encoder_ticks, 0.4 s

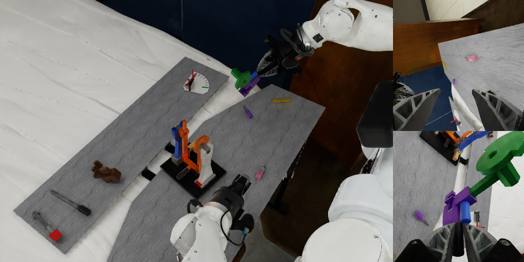R joints 24 14 -20 -124 6 -1 55, 390 -307 355, 55 36 -76, 75 18 63, 14. L joints 43 -14 -11 -127 53 -30 3, 266 15 263, 8 -89 -45, 18 45 -87, 45. Camera 108 450 1038, 36 -52 -78, -82 -57 0
2323,2203,1821,642,2117,2036,2674,14,2543,1887,1919,599,2646,1711,2079,45

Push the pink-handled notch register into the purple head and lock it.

2324,2203,1821,642,2116,2036,2674,0,2577,1837,1908,558,2322,1865,1840,46
